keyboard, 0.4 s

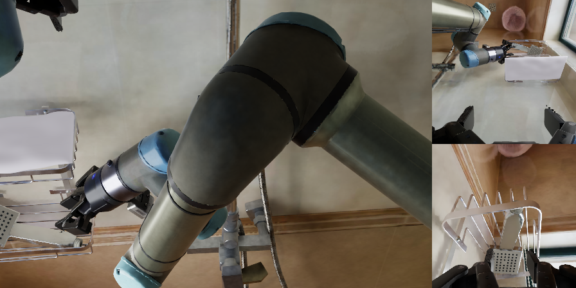R -286 1075 732, -68 73 9, -11 2 -99, 45. L -223 497 598, -4 89 46, -100 0 -8, 87. Camera 1167, 0 76 64, 100 0 0

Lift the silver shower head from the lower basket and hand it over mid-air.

R> a17 f11 w3 k4 j1 x1
